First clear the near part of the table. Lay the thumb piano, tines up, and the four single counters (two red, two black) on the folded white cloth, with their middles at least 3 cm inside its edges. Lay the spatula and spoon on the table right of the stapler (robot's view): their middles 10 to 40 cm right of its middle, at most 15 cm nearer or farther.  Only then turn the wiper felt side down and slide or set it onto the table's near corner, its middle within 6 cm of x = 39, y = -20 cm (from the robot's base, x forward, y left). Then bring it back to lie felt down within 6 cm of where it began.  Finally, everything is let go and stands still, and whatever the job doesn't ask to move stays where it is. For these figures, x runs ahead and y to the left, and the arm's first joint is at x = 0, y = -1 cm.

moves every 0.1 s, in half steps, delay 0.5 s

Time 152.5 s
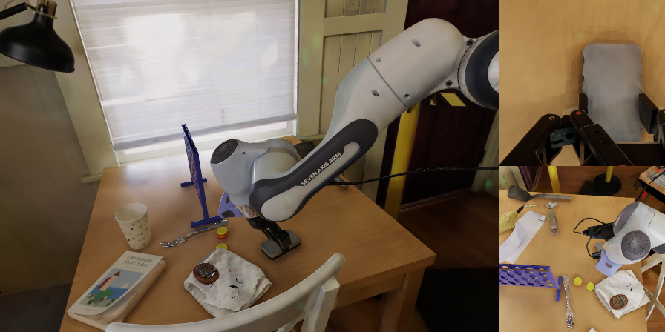C527 R512644409533592520558498418052e589524361

R492504512506496500490
R492504512506496500490
R492504512506496500490
R492504512506496500490
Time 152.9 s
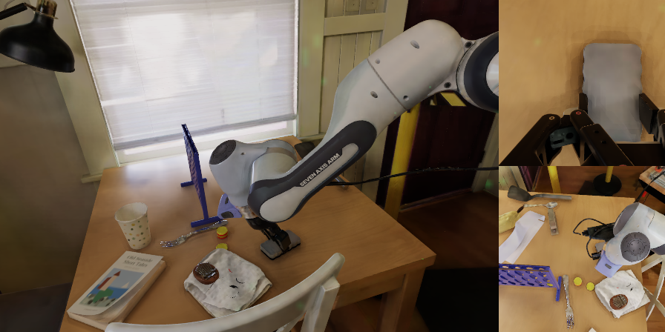C527 R512644409533592520558497418052e589525361

R492504512506496500523
R492504512506496500523
R492504512506496500523
R492502512506496500517
R490494512506496500508
R491490510506496502500
R494488506
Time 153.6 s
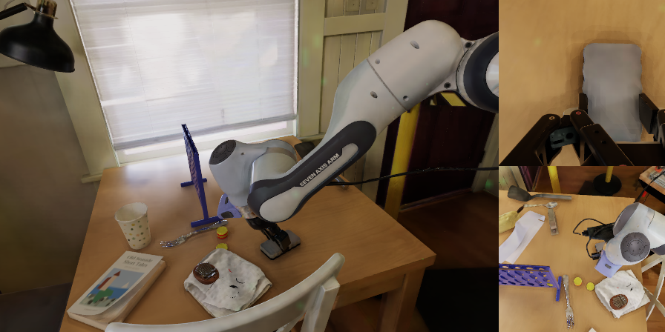C527 R512645409533592520558497418058e589525361

R499492504
R501494503
R504496501
R504496499
